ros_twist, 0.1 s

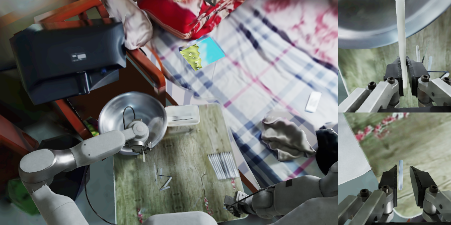R 173 -270 84, 8 21 -97, 93 -36 -1, 19. L 442 119 138, 0 0 -100, 1 -100 0, 7. Camera 75 16 1336, 44 -3 -90, -6 -100 0

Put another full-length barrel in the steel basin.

right_twist: {linear: {x: 0.000, y: 0.000, z: 0.000}, angular: {x: 0.00, y: 0.00, z: 0.00}}
right_gripper: {position: 0.019}
left_twist: {linear: {x: 0.127, y: 0.048, z: -0.008}, angular: {x: -0.01, y: 0.02, z: 0.20}}
left_gripper: {position: 0.000}
